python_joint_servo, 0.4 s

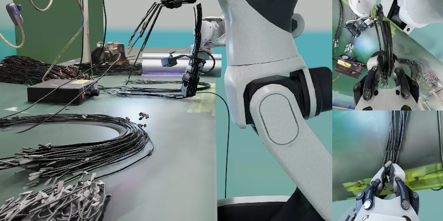R joints -128 -78 80 -136 -83 38 66, 187 -220 24, 33 -5 -94, -38 -92 -9, 13. L joints -68 -91 38 -104 23 -57 14, 221 -54 348, -28 -13 -95, -50 86 3, 13. Camera 194 1339 292, 4 -98 -21, -100 -4 0
right.servo_j([-2.229, -1.358, 1.403, -2.373, -1.444, 0.667, 1.146])
right.gripper.move(0.013)
left.servo_j([-1.183, -1.597, 0.667, -1.814, 0.398, -1.000, 0.246])
left.gripper.move(0.013)

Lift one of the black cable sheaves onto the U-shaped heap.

right.servo_j([-2.157, -1.332, 1.422, -2.415, -1.445, 0.611, 1.267])
right.gripper.move(0.000)
left.servo_j([-1.234, -1.585, 0.751, -1.864, 0.396, -0.926, 0.293])
left.gripper.move(0.000)
